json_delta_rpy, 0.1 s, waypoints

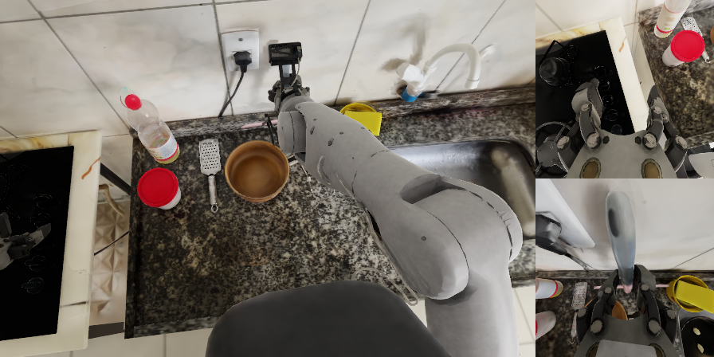R 684 -81 251, 85 3 -52, 1 -100 -3, 24. L 409 524 211, 74 -19 -65, -25 -97 0, 78. Camera 185 21 908, 36 -4 -93, -12 -99 0

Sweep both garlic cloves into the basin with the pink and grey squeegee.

{"right": {"position": {"x": -0.2, "y": -0.8, "z": -27.6}, "rotation": {"roll": 0.1, "pitch": 0.2, "yaw": -0.1}, "grip": 0.00}, "left": {"position": {"x": 0.6, "y": -0.5, "z": 0.2}, "rotation": {"roll": -0.1, "pitch": 0.5, "yaw": -0.3}}}
